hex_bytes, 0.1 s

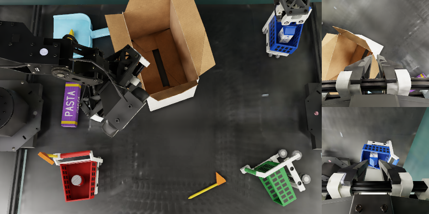R 273 618 388, 9 99 -9, -2 10 100, 22. L -70 575 169, 44 90 -3, -66 30 -69, 8. Camera 802, -3 97 24, 100 3 0

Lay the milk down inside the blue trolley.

7B480180580A7B781F9F28AA8278397BA7FC959C79
